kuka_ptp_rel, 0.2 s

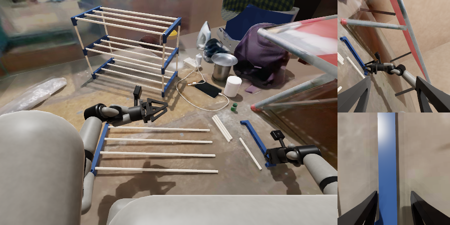R joints -1 34 3 -68 10 31 -27, 477 -440 18, 47 5 -88, 12 -99 1, 42. L joints -5 22 1 -91 49 61 -64, 531 72 291, 22 -97 6, -43 -4 90, 57. Torso joints 11. Base. Camera 65 60 747, 69 -1 -72, 0 -100 1

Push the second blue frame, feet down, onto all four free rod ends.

R: PTP_REL {A1 0.11, A2 0.00, A3 0.00, A4 -0.41, A5 0.00, A6 -0.01, A7 0.00}
R: GRIP(0.0)
L: GRIP(45.7)
